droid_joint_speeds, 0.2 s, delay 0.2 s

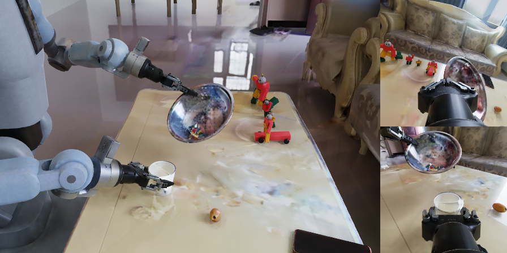R joints -82 63 27 116 12 -26 -22, 429 -137 45, 71 49 -50, 56 -83 0, 68. L joints 44 -48 6 -123 -75 21 -47, 546 105 196, 87 -26 -42, -14 -95 28, 5. Camera 412 -946 656, 10 87 -48, 99 -11 0

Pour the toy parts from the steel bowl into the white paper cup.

[0.00, 0.00, 0.00, 0.00, 0.00, 0.00, 0.00, 0.36, -0.11, -0.23, 0.45, 0.02, 0.57, -0.03, -0.01, 1.00]
